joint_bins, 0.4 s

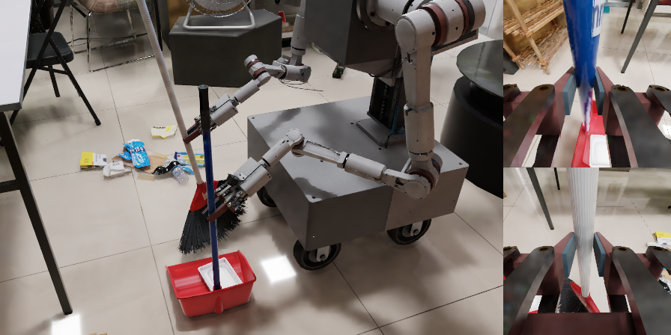R joints 100 -92 -124 -102 -31 68 38, 541 -128 438, 82 -8 -57, -6 -100 5, 21. L joints -77 -84 143 -105 64 71 -73, 567 247 408, 85 20 -49, 22 -97 -2, 19. Torso joints 182. Base. Camera 779 1176 1209, -28 -78 -56, -94 34 0

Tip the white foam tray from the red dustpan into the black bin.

131 133 132 128 141 125 124 0 128 132 125 123 120 126 131 0 128 128 128 128
